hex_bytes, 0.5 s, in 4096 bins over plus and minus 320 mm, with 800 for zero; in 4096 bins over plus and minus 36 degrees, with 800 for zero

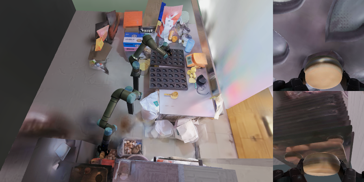R -359 1536 26, -25 65 -72, 94 0 -33, 59. L 611 1782 1679, 48 87 15, -29 -1 96, 61. Camera 1828, 0 89 46, 100 0 0

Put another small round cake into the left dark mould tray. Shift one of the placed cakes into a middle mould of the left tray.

A0695053D6BC7EB6F5A7D805800804800800800013
